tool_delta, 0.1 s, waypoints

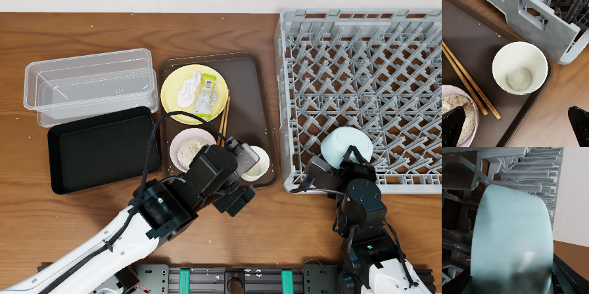R 293 686 206, 22 39 89, 12 -92 38, 49. L 27 645 161, 47 77 44, 67 1 -74, 91. Camera 786, 0 95 32, 100 0 0

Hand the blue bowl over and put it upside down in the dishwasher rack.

R499500500500499500459 L494500504500498499499
